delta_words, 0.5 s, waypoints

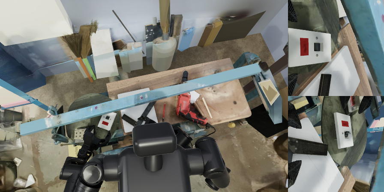R -62 1235 237, -74 59 33, 41 0 91, 65. L -266 1231 222, 28 57 77, 94 0 -34, 95. Camera 1287, -1 95 33, 100 1 0

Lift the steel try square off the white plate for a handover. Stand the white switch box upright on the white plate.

R left 19 down 18 away 17 tipaway 0 close 1 L right 15 down 16 away 40 tipaway 0
